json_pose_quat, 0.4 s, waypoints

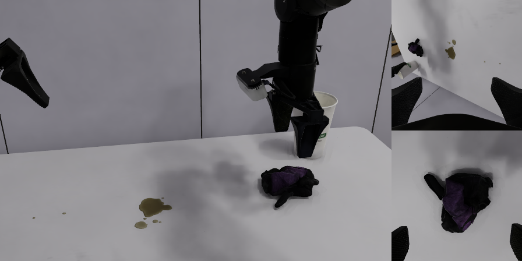R 403 -265 104, -2 -1 -100, 100 -2 -2, 94. L 360 156 196, 12 -61 -78, 14 79 -60, 100. Camera -265 51 457, 88 -20 -43, -22 -97 0
{"right": {"position": [0.403, -0.265, 0.104], "rotation": [0.005, -0.716, -0.698, 0.012], "gripper": 0.094}, "left": {"position": [0.360, 0.156, 0.196], "rotation": [0.080, 0.048, 0.942, -0.321], "gripper": 0.100}}

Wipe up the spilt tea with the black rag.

{"right": {"position": [0.402, -0.270, 0.033], "rotation": [-0.019, -0.688, -0.726, -0.017], "gripper": 0.086}}
